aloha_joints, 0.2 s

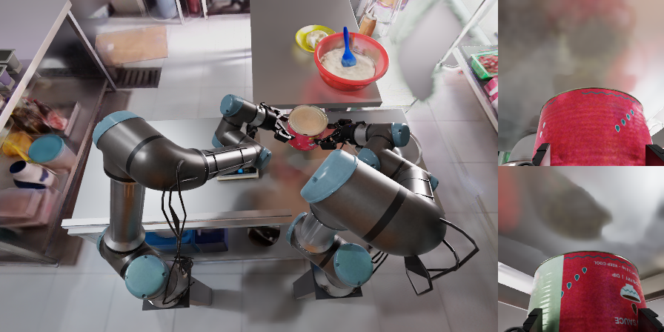R joints 47 -93 134 -130 -40 -92, 502 -308 161, 51 57 -65, -75 66 -1, 88. L joints 47 -60 104 -176 -118 27, 537 -190 158, 11 -75 -65, 99 16 -1, 88. Camera -113 -4 1056, 48 -1 -88, -5 -100 -2
[0.817, -1.047, 1.814, -3.078, -2.061, 0.469, 1.00, 0.818, -1.620, 2.335, -2.270, -0.706, -1.598, 1.00]

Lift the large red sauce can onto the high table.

[0.853, -1.039, 1.742, -3.003, -2.098, 0.512, 1.00, 0.878, -1.581, 2.281, -2.322, -0.700, -1.510, 1.00]
